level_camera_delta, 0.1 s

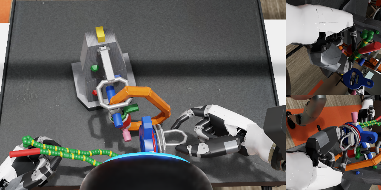R 79 657 224, -97 13 -19, -13 35 93, 35, tips 5 75 184, -5 127 180, -14 82 116, -32 84 115, -51 89 116. L -126 674 200, 85 -42 31, 13 -42 -90, 18, tips -3 -81 181, -12 -118 178, -21 -81 116, -38 -83 114, -56 -87 113. Camera 861, 3 91 42, 100 -3 0

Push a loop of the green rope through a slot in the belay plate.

R499501497499499500475t500499500m500500500 L508495491501495488490t500500500i500500500
